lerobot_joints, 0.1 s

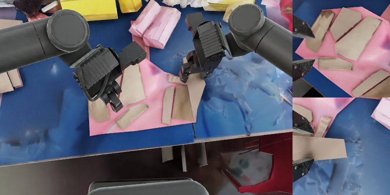R joints -88 -37 100 -75 -153 59 -59, 470 -176 48, 0 0 -100, 20 -98 0, 56. L joints -101 32 -104 -98 153 71 58, 365 98 120, 0 0 -100, -74 -67 0, 48. Camera 149 1 854, 29 -1 -96, 0 -100 1
{"right_j1.pos": -88.3, "right_j2.pos": -37.4, "right_j3.pos": 100.2, "right_j4.pos": -75.2, "right_j5.pos": -152.6, "right_j6.pos": 58.6, "right_j7.pos": -59.4, "right_grip.pos": 52, "left_j1.pos": -100.9, "left_j2.pos": 32.5, "left_j3.pos": -103.9, "left_j4.pos": -98.3, "left_j5.pos": 153.0, "left_j6.pos": 71.2, "left_j7.pos": 57.8, "left_grip.pos": 44}

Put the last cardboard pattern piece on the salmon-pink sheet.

{"right_j1.pos": -86.9, "right_j2.pos": -34.8, "right_j3.pos": 98.6, "right_j4.pos": -76.2, "right_j5.pos": -154.6, "right_j6.pos": 55.8, "right_j7.pos": -62.3, "right_grip.pos": 42, "left_j1.pos": -101.5, "left_j2.pos": 38.0, "left_j3.pos": -102.8, "left_j4.pos": -100.1, "left_j5.pos": 151.0, "left_j6.pos": 75.0, "left_j7.pos": 56.5, "left_grip.pos": 46}
